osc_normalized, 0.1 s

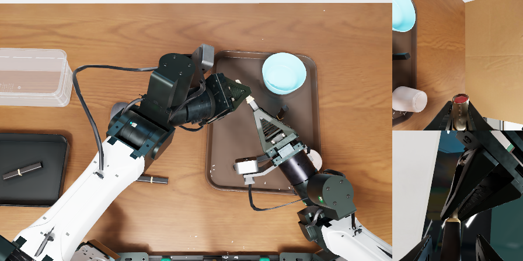R 281 -79 286, 76 58 29, -44 13 89, 35. L 319 -49 300, 39 -84 -38, -4 -43 90, 9. Camera 26 42 908, 34 0 -94, 0 -100 0

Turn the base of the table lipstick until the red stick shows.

[0.000, 0.000, 0.000, 0.000, 0.000, 0.000, 0.22, 0.012, 0.000, 0.005, 0.000, 0.000, 0.000, 0.97]
